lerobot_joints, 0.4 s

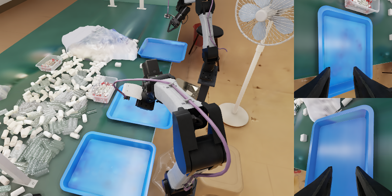R joints -53 127 106 -76 -43 -57, 337 -653 123, 49 48 -72, 16 -87 -47, 36. L joints -54 81 61 -36 -10 -64, 238 127 175, 47 -33 -82, 12 -89 43, 35. Camera 21 632 750, 25 -66 -71, -94 -35 0
{"right_j1.pos": -52.8, "right_j2.pos": 127.4, "right_j3.pos": 105.9, "right_j4.pos": -75.6, "right_j5.pos": -43.3, "right_j6.pos": -57.0, "right_grip.pos": 40, "left_j1.pos": -53.8, "left_j2.pos": 80.8, "left_j3.pos": 61.0, "left_j4.pos": -36.5, "left_j5.pos": -10.4, "left_j6.pos": -64.1, "left_grip.pos": 39}

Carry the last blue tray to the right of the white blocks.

{"right_j1.pos": -53.1, "right_j2.pos": 124.2, "right_j3.pos": 105.7, "right_j4.pos": -76.1, "right_j5.pos": -44.7, "right_j6.pos": -52.2, "right_grip.pos": 40, "left_j1.pos": -54.0, "left_j2.pos": 79.2, "left_j3.pos": 62.3, "left_j4.pos": -41.4, "left_j5.pos": -10.9, "left_j6.pos": -64.0, "left_grip.pos": 40}
